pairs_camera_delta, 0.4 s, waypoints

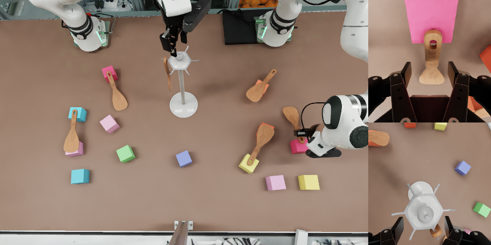R -18 -251 738, 8 48 87, -51 78 -38, 67. L 549 42 1013, 4 -1 100, -100 5 4, 59. Camera 1079, -3 -31 -95

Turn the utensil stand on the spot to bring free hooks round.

R: position x=+0 y=+6 z=-3 rotation rx=-1.5 ry=+0.2 rz=+1.2 grip=-1 | L: position x=+2 y=+2 z=-1 rotation rx=-0.7 ry=-0.6 rz=+0.5 grip=+1
